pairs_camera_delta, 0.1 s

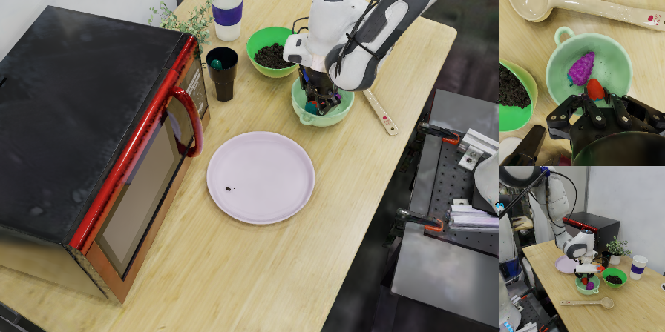R 163 -143 1204, 1 54 84, 49 73 -47, 39. Camera 972, 0 -54 -84

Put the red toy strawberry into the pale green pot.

position x=-4 y=-2 z=+5 rotation rx=+0.2 ry=-0.6 rz=-0.4 grip=-39
